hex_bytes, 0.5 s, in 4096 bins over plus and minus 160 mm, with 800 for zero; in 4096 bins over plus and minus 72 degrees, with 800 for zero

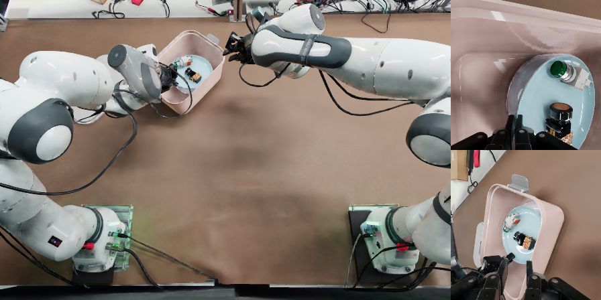R -4 797 617, -65 72 24, 68 69 -25, 24. L -226 953 608, 27 91 32, 58 -42 70, 2. Camera 1051, -2 95 32, 100 2 0

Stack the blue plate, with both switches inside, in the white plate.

800800800800800800B788047B58B78117FD808FF3
